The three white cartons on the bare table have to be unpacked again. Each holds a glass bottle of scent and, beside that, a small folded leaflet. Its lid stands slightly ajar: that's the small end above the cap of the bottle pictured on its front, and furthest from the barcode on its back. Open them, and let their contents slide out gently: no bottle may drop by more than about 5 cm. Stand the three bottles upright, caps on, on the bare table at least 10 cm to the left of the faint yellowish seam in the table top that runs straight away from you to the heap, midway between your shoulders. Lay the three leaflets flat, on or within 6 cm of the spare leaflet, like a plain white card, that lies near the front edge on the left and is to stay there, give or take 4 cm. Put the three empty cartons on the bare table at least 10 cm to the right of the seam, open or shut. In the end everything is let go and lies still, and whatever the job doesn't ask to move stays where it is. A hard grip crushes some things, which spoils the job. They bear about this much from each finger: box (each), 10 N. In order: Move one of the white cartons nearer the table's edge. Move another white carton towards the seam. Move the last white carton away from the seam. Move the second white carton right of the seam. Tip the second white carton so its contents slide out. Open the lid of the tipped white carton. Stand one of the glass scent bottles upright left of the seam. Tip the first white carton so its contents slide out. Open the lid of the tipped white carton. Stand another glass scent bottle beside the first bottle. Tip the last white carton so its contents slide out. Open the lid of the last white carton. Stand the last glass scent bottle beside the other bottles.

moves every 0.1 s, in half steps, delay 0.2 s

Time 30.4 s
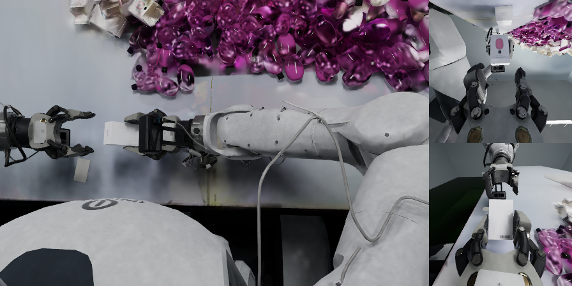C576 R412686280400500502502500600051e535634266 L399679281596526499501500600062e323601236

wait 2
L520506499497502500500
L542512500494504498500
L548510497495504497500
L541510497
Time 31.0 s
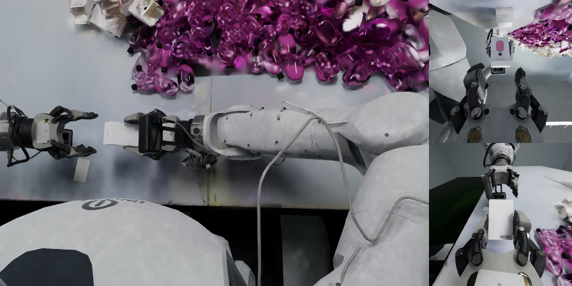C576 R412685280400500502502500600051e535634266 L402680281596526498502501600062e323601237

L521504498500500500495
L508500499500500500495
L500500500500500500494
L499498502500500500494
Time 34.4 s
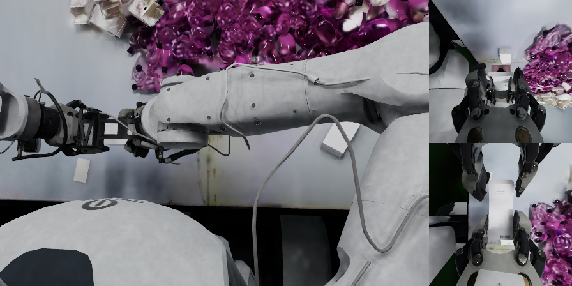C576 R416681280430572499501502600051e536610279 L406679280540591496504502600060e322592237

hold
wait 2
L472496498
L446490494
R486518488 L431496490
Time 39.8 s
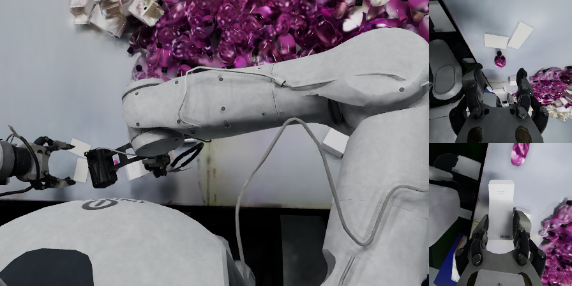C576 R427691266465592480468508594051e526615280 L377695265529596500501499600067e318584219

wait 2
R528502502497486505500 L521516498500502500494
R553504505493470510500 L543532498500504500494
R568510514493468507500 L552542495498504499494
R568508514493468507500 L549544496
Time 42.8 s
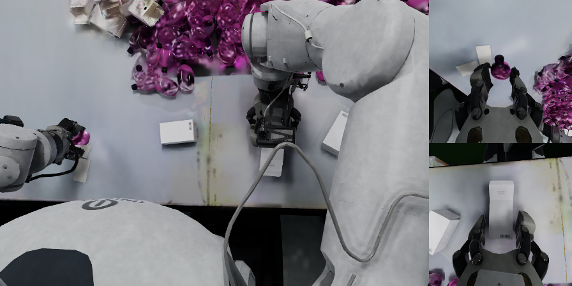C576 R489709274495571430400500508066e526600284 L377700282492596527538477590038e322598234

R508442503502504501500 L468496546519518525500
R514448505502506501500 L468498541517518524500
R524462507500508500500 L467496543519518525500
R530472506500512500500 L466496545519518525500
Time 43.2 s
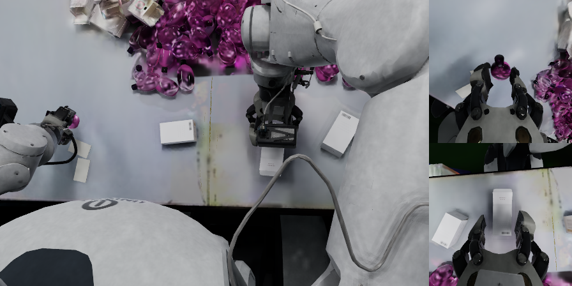C576 R490700273494571429400500509067e530593284 L369699294479587545556473578038e323601236

R543484506500516500500 L469498544517518524500
R549490507500518500500 L466498545519518525500
R550496508500518500500 L466496545519518525500
R549496507500518500500 L464496543518516527500
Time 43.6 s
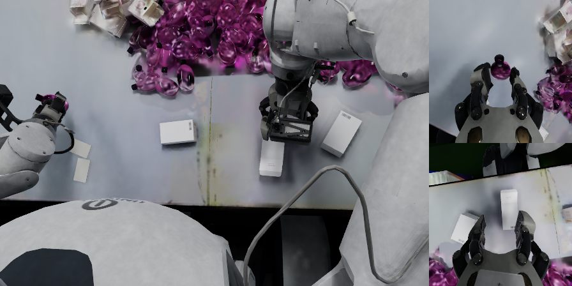C576 R496695275488570430401500516067e536589282 L363698302472576558569474567038e323603237

R549496507500518500500 L465496546519518525500
R549496507500518500500 L467496547519518525500
R550496508500520500500 L465496546519518525500
R550496508500520500500 L468496546519518525500
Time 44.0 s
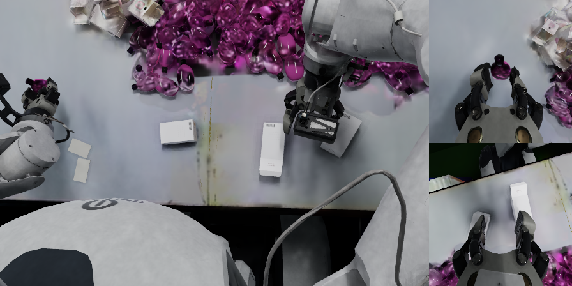C576 R507694276478570432405500530067e546587277 L356696313468558574584481551038e325605239

R530498506501512498500 L479500527510508514500
R528498505500510500500 L484504523511508512500
R531498505500512500500 L484504530515514518500
R533500506501512498500 L482508522511510515500
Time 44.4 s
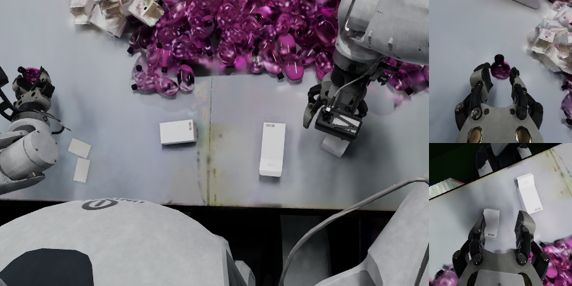C576 R515693278472571435408500540067e552586274 L350696320467547582590488542038e326606241

R524498504500508500500 L491516509508506510500
R519498504500506500500 L499520504506506509500
R517500504500506500500 L500522500504506508500
R512498504 L500516500504504505500
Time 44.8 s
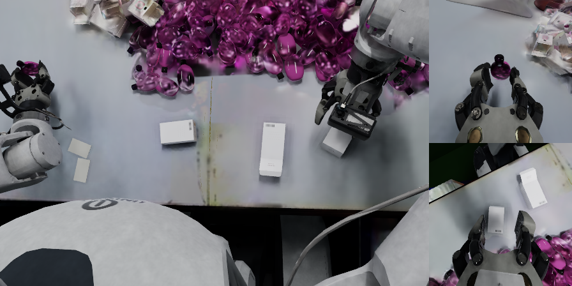C576 R520693279467571437412500547067e555586271 L348697325470535589594495534038e328610243

R512500501500504500500 L500514500504504505500
R512500501500504500500 L502512501504504505500
R512500501500504500500 L500514500502504504500
R510498502500504500500 L502514501503504502500
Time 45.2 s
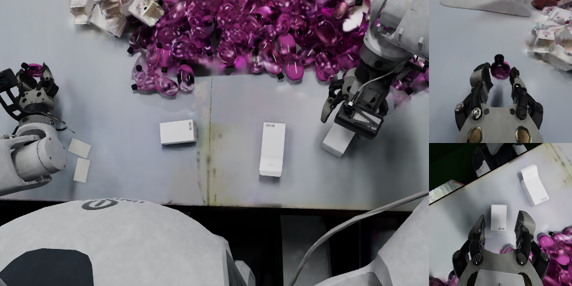C576 R523693279465570438413500549067e557586270 L348700325471531591595498531038e330613244

R506500502 L500508500e505514493
Le500508493
hold
L496498502
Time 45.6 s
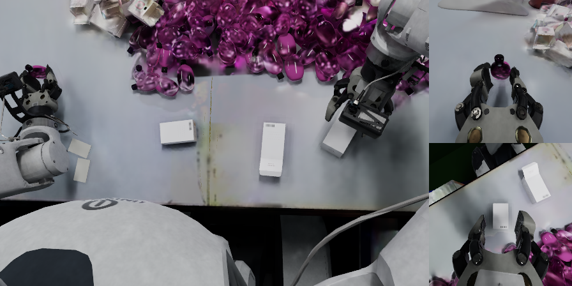C576 R524693280464571439414500551067e557586269 L348702324473529592596499528038e331615244

L496498502
L498498503
hold
hold
hold
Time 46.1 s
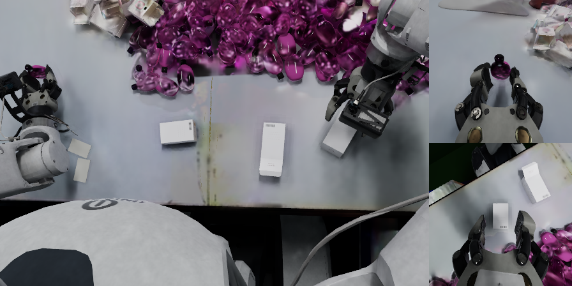C576 R524693280464571439414500551067e557587270 L348702325473529592596499529038e331616244

hold
R497526493 L500506500500500500507
R495554487 L500514500
R496568485500500500495 L503518500
R496568492500500500495 L504518501
R498552496500500500495 L502510501500500500522
R497538498 L503504500500500500522
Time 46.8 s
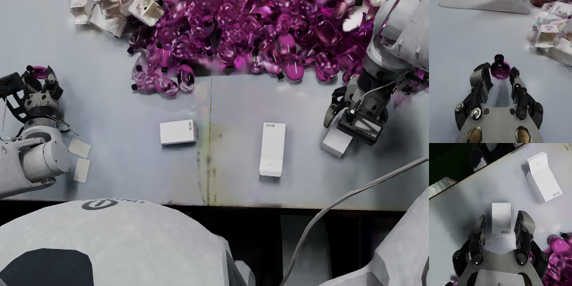C576 R524703278463571439414500552064e556593271 L347705325472529592596500529038e332617244

R497520500500500500494 L503502500500500500514
R497506500500500500494
R499500502500500500494
R499500502500500500494
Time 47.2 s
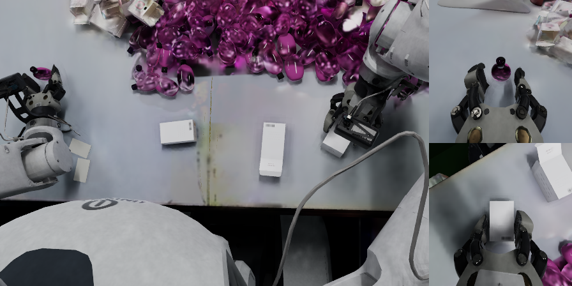C576 R524709277463570439414500552057e553599272 L347705325472529592596500529059e333618245

R499500502500500500494
hold
hold
hold
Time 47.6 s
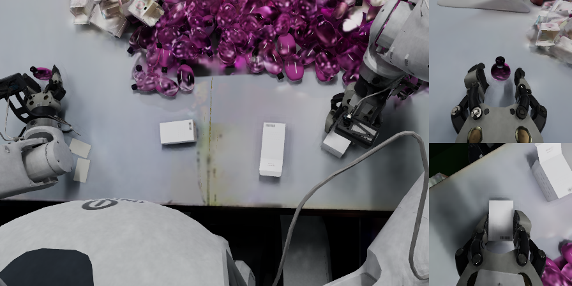C576 R524709277463570439414500552051e553599272 L348706325472529592596500529059e332618244

hold
L506492477
L513484453
L509468445492498490500
L503454451487496481500
R500488500 L502448462485496480500
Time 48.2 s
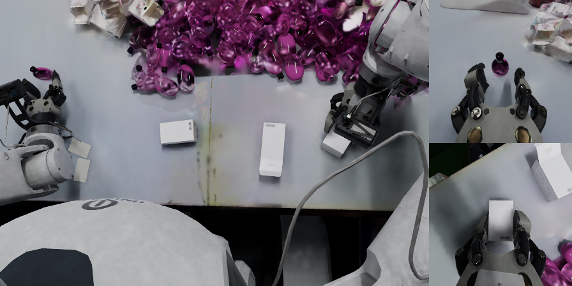C576 R524709277463570439414500552051e553599272 L349703319472530591596499529059e330616242

R500476500 L509456467483496476500
R502452501 L514470473481494475500e474450460
R500434500 L518482481481494475500
R499442502 L517488490488496479500
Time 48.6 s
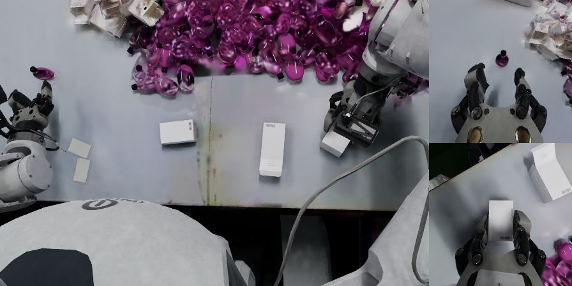C576 R523707277463570439414500552051e554597272 L350696312475543587594489532059e324605236

R479458502499506504500 L519488491486496478500
R463466501497512508500 L524488487481494472500
R444478500495514511500 L527484490480494469500
R436490501495516511500 L527484490480494469500
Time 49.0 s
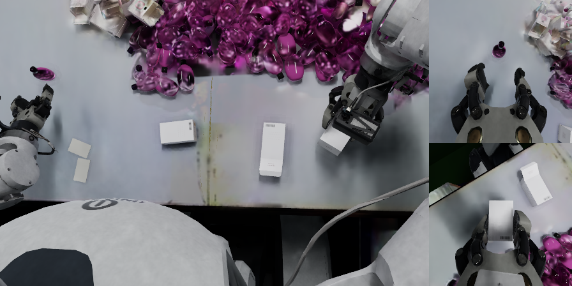C576 R522696277462570439415500553051e557589270 L354694308480558579590479538059e321598230

R432496499494516513500 L526484491480494469500
R431496498494516513500 L526484491480494469500
R431498498494516513500 L526482491480492469500
R431496498494516513500 L527482490480492469500
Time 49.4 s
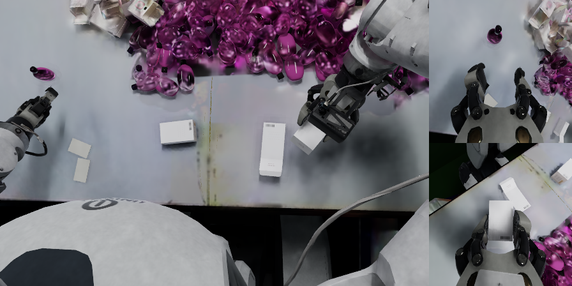C576 R509693278449563442422495563051e558590269 L360693304492574567581466547059e319591226

R433496497492516511500 L526484491480494469500
R432496496492516511500e506532492 L524486490479494471500
R431496498494516513500e506534492 L523486492479494471500
R430494499492518514500 L523486492479494471500
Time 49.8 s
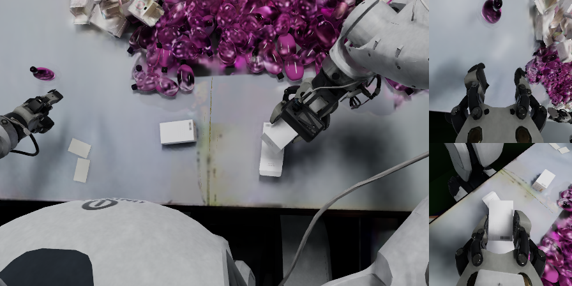C576 R494692278437556446431492572051e558594269 L366691300508585553570457558059e319587222

R431496498492516514500 L520486492481492472500
R432496496494516513500 L521486491481492472500
R430496495494516513500 L522486489479492471500
R431496498494516513500 L520488489479494471500
